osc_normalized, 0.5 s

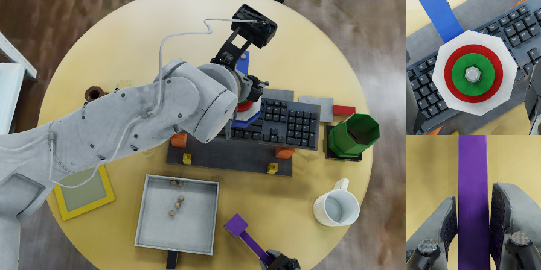R 208 -139 48, 51 64 -58, 79 -62 0, 22. L 546 -13 344, 62 -31 -72, -47 -88 -2, 70. Camera 221 22 918, 31 5 -95, 16 -99 0

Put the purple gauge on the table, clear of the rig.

[-0.066, -0.010, -0.094, 0.002, -0.006, 0.071, 1.00, 0.000, 0.000, 0.000, 0.000, 0.000, 0.000, -0.17]
